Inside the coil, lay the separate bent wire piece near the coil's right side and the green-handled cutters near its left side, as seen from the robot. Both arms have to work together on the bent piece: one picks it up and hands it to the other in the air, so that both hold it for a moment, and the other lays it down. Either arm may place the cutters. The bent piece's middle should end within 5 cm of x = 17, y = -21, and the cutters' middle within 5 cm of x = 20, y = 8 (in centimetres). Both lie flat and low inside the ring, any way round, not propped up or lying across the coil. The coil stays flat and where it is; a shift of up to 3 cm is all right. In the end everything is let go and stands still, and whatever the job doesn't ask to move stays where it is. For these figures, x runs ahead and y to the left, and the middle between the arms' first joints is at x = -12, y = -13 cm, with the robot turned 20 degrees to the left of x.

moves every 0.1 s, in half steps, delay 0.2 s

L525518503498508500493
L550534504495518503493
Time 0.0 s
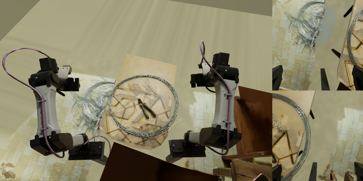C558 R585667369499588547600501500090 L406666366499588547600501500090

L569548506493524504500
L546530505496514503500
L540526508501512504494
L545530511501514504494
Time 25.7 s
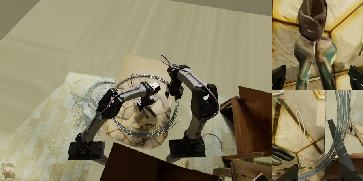C558 R555716369496599484596499473049 L511740366501600499585500553081

R506486509508500498500 L493514497
R506488509508500498500 L496508499
R504490507506500499500 L498504500
R501494506
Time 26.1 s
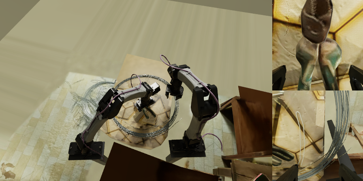C558 R556715369497599486596499473049 L510742365500600498585501553081

R499498506
R499498504
R499498504
R499500504
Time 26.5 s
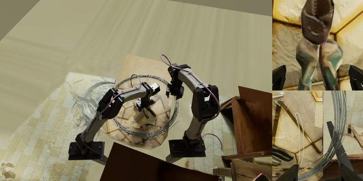C558 R556714370498599487596499473049 L510742365500600499585501553081

R499498504
R499498504
R499498504
R499500504
R499498504
R499498504
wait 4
L500500500500500500460
L500500500500500500460
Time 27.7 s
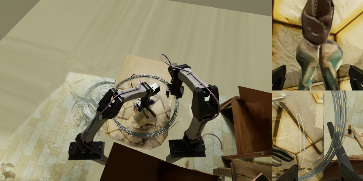C558 R556714370498599487596499473049 L510742365500600499585501553081

L500500500500500500460
L500500498498500500460
L500500498498500500460
L498500498498500500460
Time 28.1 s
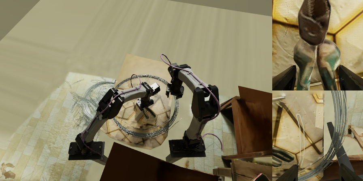C558 R556714370498599487596499473049 L510742365500600499585501553054

L494462501
L491424504
L466404523500514500490
L450390545501526496490
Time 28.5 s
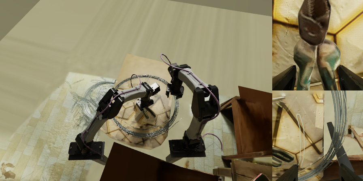C558 R556714370498599487596499473049 L509741365498600497584504554054

L434406556503538493490
L429412560506542491490
L444418554508544488490
L446434546508548488490
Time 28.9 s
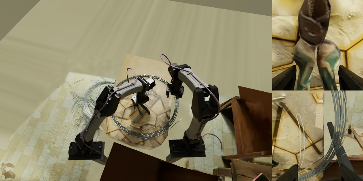C558 R556714370498599487596499473049 L498735373495600494589508545054

L448450545508550490490
L450458543508548490490
L447464552510548488490
L449466559512550487490
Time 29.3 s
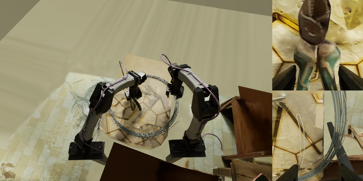C558 R556714370498599487596499473049 L486734379494600492596508528054

L456466556513548485490
L468476552514544487490
L478484543514540487490
L489488537514534487490
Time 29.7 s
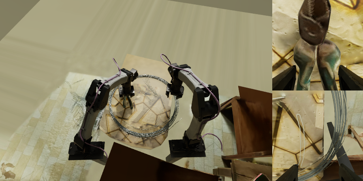C558 R556714370498599487596499473049 L476737386495600492599506511054

L495490534514530489490
L498488531512524489490
L504482528512518489490
L509486523511512492490
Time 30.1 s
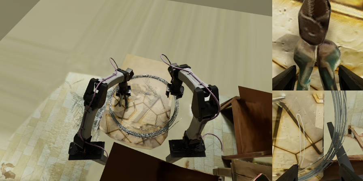C558 R556714370498599487596499473049 L472740389496600493600504498054

L511492516511510492490
L513496512509508494490
L513500512509506494490
L513500512507504494490
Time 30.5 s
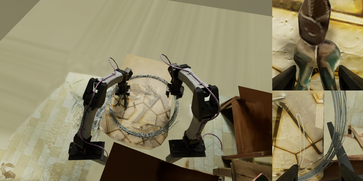C558 R556714370498599487596499473049 L471742390497600495600503495054

L512502510507504494490
L512500510507504494490
L512500510507504494490
L512500510507504494490
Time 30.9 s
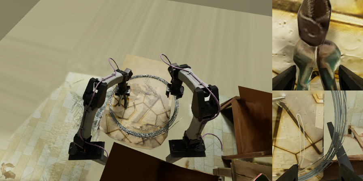C558 R556714370498599487596499473049 L471742391497600496600503494054

L512500508505504495490
L512500508505504495490
L512500508505504495490
L512500508505504495490
L510500508505504495490
L507500507
L507500507
L506500507
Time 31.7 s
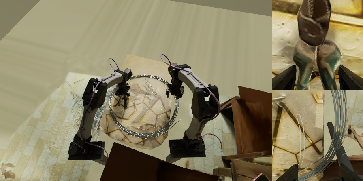C558 R556714370498599487596499473049 L472742391498600497600502493054

L506498507
L506500507
L506500507
L506500507
L504500507
L503500505
L503500505
L505498505
L505500505
L505500505502498500524
L503500505502498500524
L503498505502498500522
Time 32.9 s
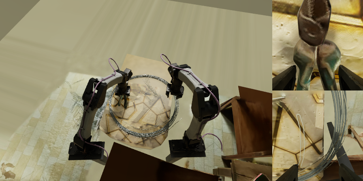C558 R556714370498599487596499473049 L472742391499600497600501492056

L494498491495498503500
L488500482491498504500
L488498482491498506500
L491500484491500504500
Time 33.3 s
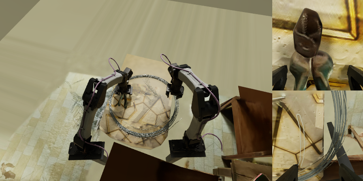C558 R556714370498599487596499473049 L474742394501600502600499492077

L491460487495500503500
L493422495
L490388500
L484364501
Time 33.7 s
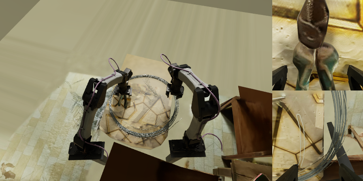C558 R556714370497599487596499473049 L472741391498600497600501493077

L460356496
L440358494
L447398492
L466436495
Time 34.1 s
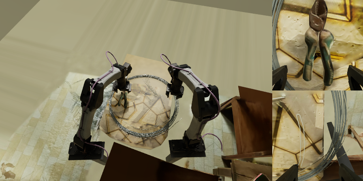C558 R556714370497599487596499473049 L469724392499600497600501494077

L489464494
L500474498504506497500
L502474502505504497500
L503474504505504497500
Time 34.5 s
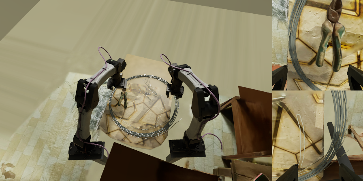C558 R556714370497599487596499473049 L464719391498600496600502495077

L503476505505504497500
L503476505505502497500
L503482505505502497500
L500490502
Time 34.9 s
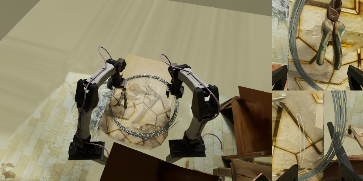C558 R556714370497599487596499473049 L464717391499600497600501493077

hold
L500504500
L500506500
L500506500
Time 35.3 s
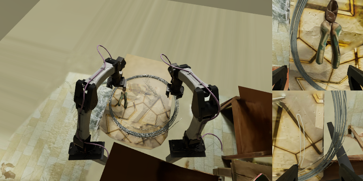C558 R556714370497599487596499473049 L464715391500600499600500493077

L500506500
L500506500
L500506500
L500506500
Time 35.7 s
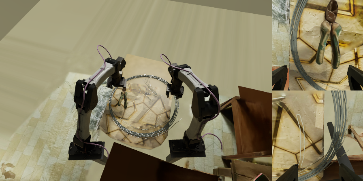C558 R556714370497599487596499473049 L464715391500600499600500493077

L500506500
L500504500
L500506500
L500504500
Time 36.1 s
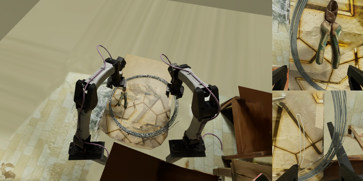C558 R556714370497599487596499473049 L464715391500600499600500493077

L500504500
L500504498
L500504498
L500504498
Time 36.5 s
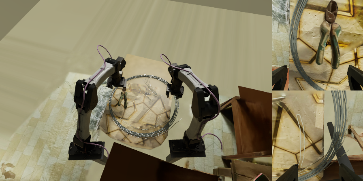C558 R556714370497599487596499473049 L464715392500600499600500493077

L500504498
L500504498
L498504498
L500504498
done
